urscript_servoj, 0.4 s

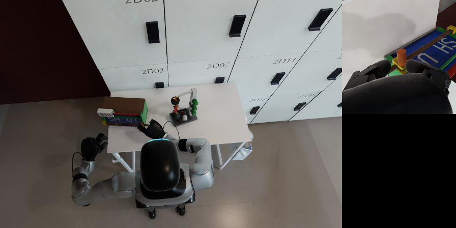R joints -53 -18 93 19 -31 29 -50, 312 97 82, 47 52 -72, 14 76 64, 23, tips -15 69 126, -15 101 124, -50 44 58. L joints 10 68 -20 26 32 -40 70, 246 287 128, 63 -46 -62, 54 -31 78, 16, tips 8 71 122, 9 94 127, 46 41 54. Camera -126 -34 1085, 46 -1 -89, -7 -100 -2
servoj([-0.9204, -0.3127, 1.6149, 0.3318, -0.5354, 0.5025, -0.8784]) # right
rq_move(193) # right
set_thumb([-0.015, 0.069, 0.126]) # right
set_index([-0.015, 0.101, 0.124]) # right
set_middle([-0.050, 0.044, 0.058]) # right
servoj([0.1708, 1.1921, -0.3430, 0.4552, 0.5511, -0.6915, 1.2304]) # left
rq_move(211) # left
set_thumb([0.008, 0.071, 0.122]) # left
set_index([0.009, 0.094, 0.127]) # left
set_middle([0.046, 0.041, 0.054]) # left

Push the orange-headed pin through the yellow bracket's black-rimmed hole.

servoj([-0.8447, -0.5891, 1.6118, -0.2194, -0.6116, 0.8382, -0.7773]) # right
rq_move(174) # right
set_thumb([-0.015, 0.070, 0.126]) # right
set_index([-0.015, 0.100, 0.124]) # right
rq_move(196) # left
set_thumb([0.007, 0.072, 0.122]) # left
